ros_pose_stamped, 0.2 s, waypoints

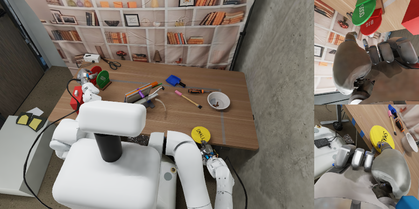R 261 -375 42, 87 49 -7, 10 -3 99, 5, tips -57 -159 226, -55 -170 226, -31 -148 132, -10 -150 128, 9 -157 121. L 621 403 214, 68 -18 -71, 30 95 4, 26, tips -58 152 217, -58 188 218, -28 156 122, -8 158 118, 12 163 109. Camera -287 -155 1106, 61 7 -79, 11 -99 0
right_pose: {position: {x: 0.2614, y: -0.3754, z: 0.0418}, orientation: {x: 0.392, y: 0.619, z: 0.601, w: 0.320}}
right_gripper: {position: 0.0046}
right_thumb: {thumb_x: -0.0574, thumb_y: -0.1590, thumb_z: 0.2256}
right_index: {index_x: -0.0546, index_y: -0.1704, index_z: 0.2256}
right_middle: {middle_x: -0.0309, middle_y: -0.1479, middle_z: 0.1323}
right_ring: {ring_x: -0.0099, ring_y: -0.1496, ring_z: 0.1284}
right_little: {little_x: 0.0093, little_y: -0.1567, little_z: 0.1209}
left_pose: {position: {x: 0.6208, y: 0.4032, z: 0.2141}, orientation: {x: 0.146, y: 0.912, z: -0.039, w: 0.381}}
left_gripper: {position: 0.0256}
left_thumb: {thumb_x: -0.0583, thumb_y: 0.1524, thumb_z: 0.2169}
left_index: {index_x: -0.0577, index_y: 0.1883, index_z: 0.2179}
left_middle: {middle_x: -0.0283, middle_y: 0.1559, middle_z: 0.1217}
left_ring: {ring_x: -0.0079, ring_y: 0.1584, ring_z: 0.1180}
left_little: {little_x: 0.0122, little_y: 0.1630, little_z: 0.1087}

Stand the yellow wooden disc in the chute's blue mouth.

right_pose: {position: {x: 0.2679, y: -0.3690, z: 0.0510}, orientation: {x: 0.375, y: 0.626, z: 0.607, w: 0.315}}
right_gripper: {position: 0.0000}
right_ring: {ring_x: -0.0099, ring_y: -0.1497, ring_z: 0.1284}
left_pose: {position: {x: 0.6215, y: 0.4110, z: 0.2164}, orientation: {x: 0.146, y: 0.912, z: -0.039, w: 0.380}}
left_gripper: {position: 0.0284}
left_thumb: {thumb_x: -0.0583, thumb_y: 0.1525, thumb_z: 0.2169}
left_index: {index_x: -0.0576, index_y: 0.1880, index_z: 0.2178}
left_middle: {middle_x: -0.0284, middle_y: 0.1559, middle_z: 0.1216}
